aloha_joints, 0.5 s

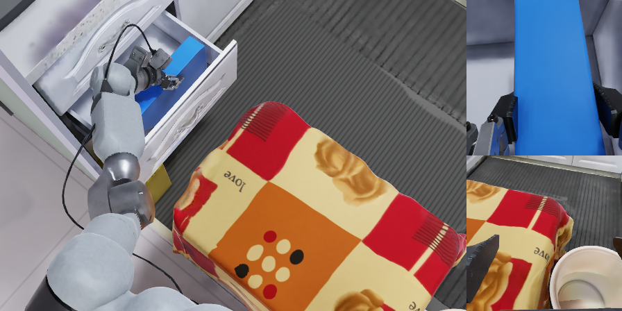R joints -114 77 73 134 20 -29 -41, 307 -326 230, 79 23 -56, 28 -96 0, 100. L joints 35 -70 -82 -38 48 13 49, 535 598 -70, 61 1 -79, 0 -100 -1, 55. Camera 99 31 1272, 25 20 -95, 63 -78 0
[0.612, -1.223, -1.436, -0.670, 0.842, 0.226, 0.862, 0.55, -1.988, 1.347, 1.271, 2.331, 0.342, -0.504, -0.720, 1.00]

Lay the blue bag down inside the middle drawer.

[0.612, -1.224, -1.438, -0.670, 0.838, 0.225, 0.863, 0.94, -1.988, 1.347, 1.271, 2.331, 0.342, -0.504, -0.720, 1.00]
